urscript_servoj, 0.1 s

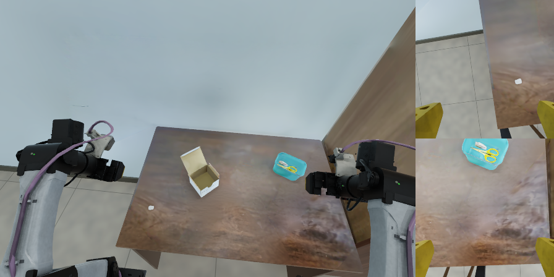R joints -13 77 97 -84 -6 -10, 271 -356 297, 45 0 -89, -3 -100 -2, 94. L joints 12 76 93 -81 7 18, 275 345 284, 45 -4 -89, -13 -99 -2, 86. Camera -46 0 864, 64 3 -77, 8 -100 3
servoj([-0.2293, 1.3378, 1.6873, -1.4594, -0.1089, -0.1766]) # right
rq_move(0) # right
servoj([0.2037, 1.3286, 1.6206, -1.4123, 0.1305, 0.3073]) # left
rq_move(22) # left

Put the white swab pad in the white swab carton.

servoj([0.1594, 1.3143, 1.4653, -1.3509, 0.1916, 0.6053]) # left
rq_move(45) # left
